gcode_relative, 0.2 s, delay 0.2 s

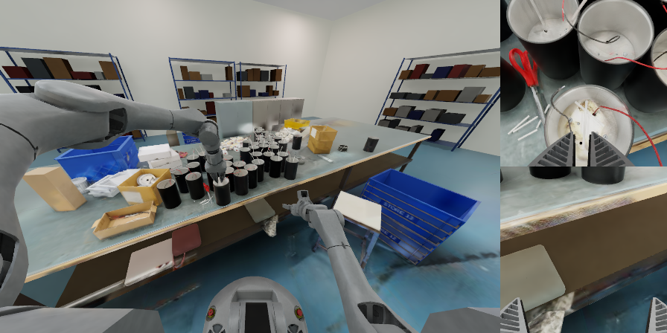R 512 -243 -2, 77 -3 -64, -3 -100 1, 118. L 535 201 173, 34 5 -94, 13 -99 -1, 13. Base. Camera -114 23 640, 87 0 -50, 0 -100 0

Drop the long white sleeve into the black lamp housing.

T2 G91 G1 X-13.4 Y-1.8 Z29.2 A0.0 B0.1 C-0.1 S13.8
